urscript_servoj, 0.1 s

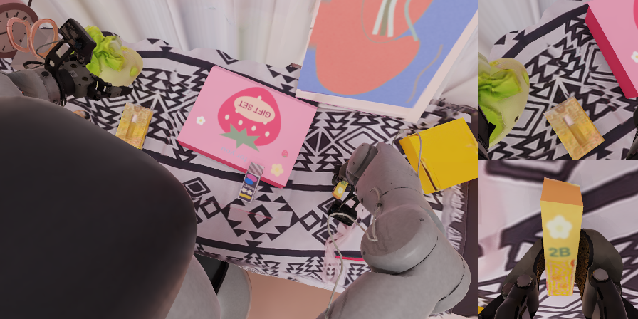R joints 11 -75 -74 -63 -114 -7 -30, 471 -273 17, 4 0 -100, -6 100 0, 26. L joints 109 -80 -122 -133 50 -30 -60, 356 335 251, 78 -24 -57, -29 -96 2, 121. Camera 182 -94 1009, 18 10 -98, 52 -86 1
servoj([0.1929, -1.3071, -1.2925, -1.0921, -1.9871, -0.1267, -0.5265]) # right
rq_move(201) # right
servoj([1.8994, -1.3975, -2.1249, -2.3239, 0.8796, -0.5290, -1.0530]) # left
rq_move(0) # left

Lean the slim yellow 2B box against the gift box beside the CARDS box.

servoj([0.1967, -1.3076, -1.2908, -1.0955, -1.9843, -0.1317, -0.5264]) # right
rq_move(255) # right
